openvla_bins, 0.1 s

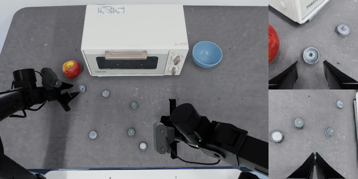R 74 111 681, -51 -1 86, -3 -100 -3, 3. L -234 1 822, 59 -14 79, 63 70 -35, 39. Camera 779, -1 -44 -90

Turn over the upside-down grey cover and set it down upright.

127 143 134 112 127 151 0 128 128 128 128 128 128 109
